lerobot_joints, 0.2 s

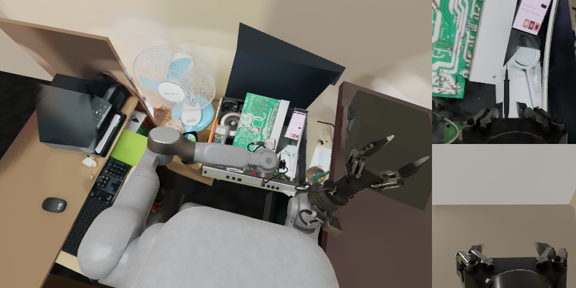R joints -76 81 37 139 8 27 23, 333 -345 620, 43 -33 84, -18 -94 -28, 88. L joints -2 -86 63 -83 -138 -3 -57, 447 -233 29, 30 -38 -87, 3 -91 41, 22. Camera 100 -7 1028, 36 8 -93, 23 -97 0
{"right_j1.pos": -75.7, "right_j2.pos": 81.0, "right_j3.pos": 37.5, "right_j4.pos": 138.6, "right_j5.pos": 7.7, "right_j6.pos": 27.3, "right_j7.pos": 23.5, "right_grip.pos": 100, "left_j1.pos": -1.9, "left_j2.pos": -86.3, "left_j3.pos": 63.4, "left_j4.pos": -82.9, "left_j5.pos": -138.0, "left_j6.pos": -2.8, "left_j7.pos": -56.9, "left_grip.pos": 26}

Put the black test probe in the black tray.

{"right_j1.pos": -75.7, "right_j2.pos": 81.0, "right_j3.pos": 37.5, "right_j4.pos": 138.6, "right_j5.pos": 7.7, "right_j6.pos": 27.3, "right_j7.pos": 23.5, "right_grip.pos": 100, "left_j1.pos": -0.4, "left_j2.pos": -86.7, "left_j3.pos": 62.4, "left_j4.pos": -82.0, "left_j5.pos": -136.5, "left_j6.pos": -1.8, "left_j7.pos": -57.1, "left_grip.pos": 25}
